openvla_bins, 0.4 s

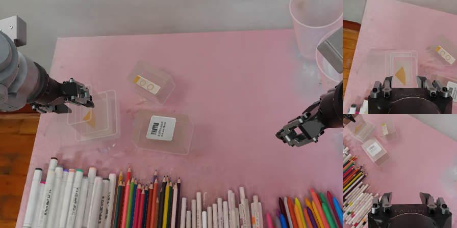R 196 17 736, -20 18 96, 78 -57 27, 61. L -181 -13 906, 27 21 94, 95 -21 -23, 50. Camera 871, -23 -39 -89

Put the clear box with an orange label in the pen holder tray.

128 128 128 128 128 128 156 128 130 132 127 116 132 99
